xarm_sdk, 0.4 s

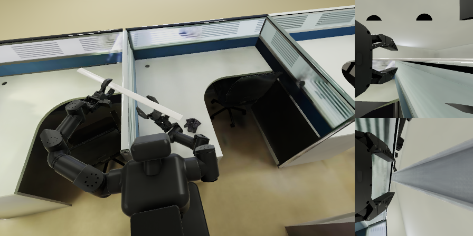R 553 62 326, 52 61 59, 76 -64 -1, 108. L 731 247 341, 86 -50 0, 0 0 -100, 65. Camera -225 -68 1200, 56 -9 -83, -17 -99 -1
right.set_servo_cartesian([552.5, 62.3, 326.4, -0.9, -53.9, -129.4])
right.set_gripper_position(850)
left.set_servo_cartesian([731.1, 246.9, 341.0, -89.8, -0.1, -120.3])
left.set_gripper_position(515)

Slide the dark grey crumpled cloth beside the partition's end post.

right.set_servo_cartesian([552.5, 61.9, 326.1, -0.9, -53.8, -129.5])
left.set_servo_cartesian([696.5, 270.9, 338.5, -89.8, -0.1, -120.3])
left.set_gripper_position(520)
